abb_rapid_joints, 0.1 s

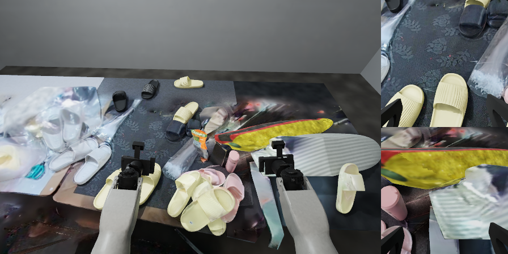R joints 5 -7 -1 98 0 -39 0, 605 -289 294, 80 -8 -59, 0 -99 13, 89. L joints -5 9 0 -97 1 40 1, 603 287 284, 78 6 -62, -3 -99 -13, 89. Torso joints -30. Base. Camera 159 59 1011, 66 1 -75, 1 -100 -1
T_ROB_R: MoveAbsJ [5.2,-7.5,-1.1,97.8,0.3,-39.4,0.5], vmax, fine, tool0;
T_ROB_R: g_MoveTo 89.3;
T_ROB_L: MoveAbsJ [-4.9,9.2,-0.2,-96.9,0.8,40.4,1.0], vmax, fine, tool0;
T_ROB_L: g_MoveTo 88.9;
Set_torso [-30.0];
Set_base [0.0,0.0,0.0];

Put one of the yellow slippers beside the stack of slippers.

Set_base [9.6,-2.0,0.0];
